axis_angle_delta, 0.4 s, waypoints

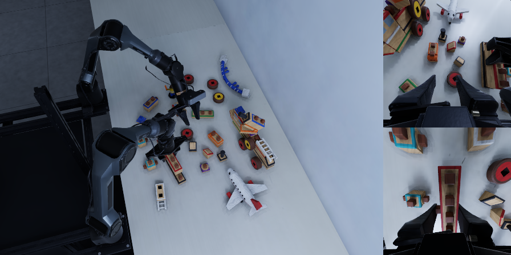R 247 -62 44, 1 0 -100, 97 24 1, 43. L 377 58 79, 18 -60 -78, -92 -39 8, 47. Camera 180 -662 1129, 15 54 -83, 97 -26 0

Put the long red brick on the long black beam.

right position: -0.3 0.1 -0.4; rotation: -0.55 0.70 -0.46 0.5; gripper: 3.0
left position: 0.0 0.0 0.0; gripper: 4.8
